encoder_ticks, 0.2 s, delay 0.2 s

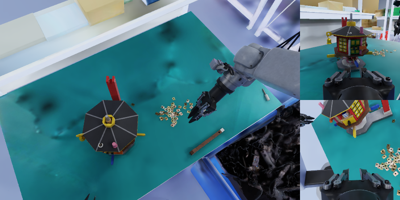R joints 50 54 -121 73 83 -8 -74, 446 -178 153, -31 59 -74, 88 -12 -46, 27. L joints -41 62 143 -125 -17 -31 5, 214 206 119, 90 -37 -22, -37 -93 2, 22. Camera 167 11 906, 45 -5 -89, -12 -99 0
2612,2659,668,2875,2995,1959,1206,27,1584,2751,3672,631,1859,1698,2105,22

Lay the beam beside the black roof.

2652,2664,639,2937,2883,2020,1269,28,1591,2787,3675,639,1871,1693,2124,21
